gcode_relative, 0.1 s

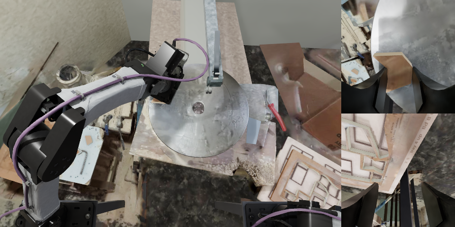R -39 -600 -251, 0 -3 -100, -97 23 -1, 70. L 370 21 17, 39 -22 -89, -49 -87 0, 38. Camera 55 1 738, 32 0 -95, 1 -100 0

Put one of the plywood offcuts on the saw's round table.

T1 G91 G1 X0.0 Y0.0 Z0.0 A0.0 B0.0 C0.0 S70.5
T2 G91 G1 X1.2 Y-0.1 Z3.9 A0.0 B0.0 C0.0 S55.5
